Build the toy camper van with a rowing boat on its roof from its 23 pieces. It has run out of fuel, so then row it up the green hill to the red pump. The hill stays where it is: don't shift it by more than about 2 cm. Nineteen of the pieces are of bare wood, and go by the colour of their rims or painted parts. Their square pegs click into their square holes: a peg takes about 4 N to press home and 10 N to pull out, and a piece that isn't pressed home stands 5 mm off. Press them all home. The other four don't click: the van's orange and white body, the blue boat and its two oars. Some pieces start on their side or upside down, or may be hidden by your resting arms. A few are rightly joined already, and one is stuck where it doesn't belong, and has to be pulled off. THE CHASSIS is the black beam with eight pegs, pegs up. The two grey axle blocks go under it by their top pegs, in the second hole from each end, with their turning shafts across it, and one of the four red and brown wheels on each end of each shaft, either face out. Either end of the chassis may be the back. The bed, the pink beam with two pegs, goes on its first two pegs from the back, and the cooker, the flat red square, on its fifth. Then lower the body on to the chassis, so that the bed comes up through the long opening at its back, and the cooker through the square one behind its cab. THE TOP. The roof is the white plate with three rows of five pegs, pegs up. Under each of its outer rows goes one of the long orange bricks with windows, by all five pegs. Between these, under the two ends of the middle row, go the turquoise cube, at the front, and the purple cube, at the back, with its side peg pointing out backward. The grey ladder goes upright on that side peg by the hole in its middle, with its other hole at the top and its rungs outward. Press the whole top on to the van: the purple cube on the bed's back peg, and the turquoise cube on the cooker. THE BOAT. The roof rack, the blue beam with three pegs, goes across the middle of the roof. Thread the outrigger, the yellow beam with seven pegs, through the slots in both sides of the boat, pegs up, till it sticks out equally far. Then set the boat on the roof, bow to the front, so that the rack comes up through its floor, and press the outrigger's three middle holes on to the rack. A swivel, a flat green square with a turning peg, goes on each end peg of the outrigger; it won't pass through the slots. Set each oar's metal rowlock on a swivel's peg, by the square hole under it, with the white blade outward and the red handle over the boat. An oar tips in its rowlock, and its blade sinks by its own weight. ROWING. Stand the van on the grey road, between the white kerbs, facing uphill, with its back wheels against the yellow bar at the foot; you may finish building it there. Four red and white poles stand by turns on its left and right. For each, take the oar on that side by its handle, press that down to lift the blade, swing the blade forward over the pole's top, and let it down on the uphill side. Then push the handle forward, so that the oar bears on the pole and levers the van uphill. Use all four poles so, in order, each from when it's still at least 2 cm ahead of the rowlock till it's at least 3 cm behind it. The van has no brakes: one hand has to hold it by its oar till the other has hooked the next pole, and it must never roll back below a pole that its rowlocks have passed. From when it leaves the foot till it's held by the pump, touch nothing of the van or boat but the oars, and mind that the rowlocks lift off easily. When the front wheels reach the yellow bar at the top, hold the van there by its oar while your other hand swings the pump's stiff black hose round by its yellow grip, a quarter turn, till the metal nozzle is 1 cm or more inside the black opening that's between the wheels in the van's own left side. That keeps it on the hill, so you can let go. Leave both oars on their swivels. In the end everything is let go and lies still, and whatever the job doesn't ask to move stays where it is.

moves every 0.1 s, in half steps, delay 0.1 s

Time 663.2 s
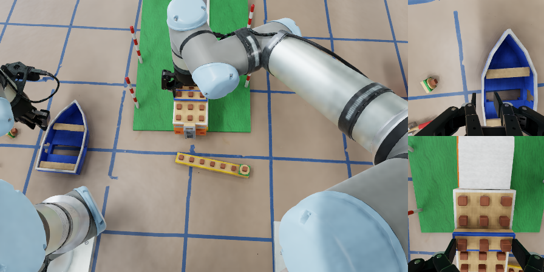C568 R490691357500600502600501497087 L382703338501600500599499485033

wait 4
R500486500
R500474500
R500472500
R501462502
R500458500
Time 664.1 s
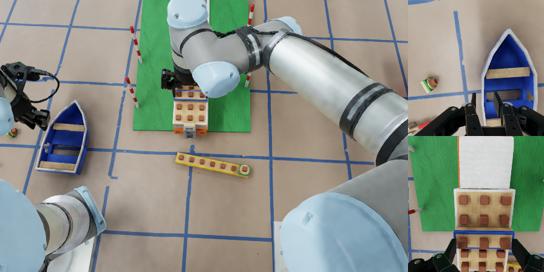C568 R490689356499600501600501497087 L382703338501600500599499485033

R500452500
R500456500
R498454501
R498454501
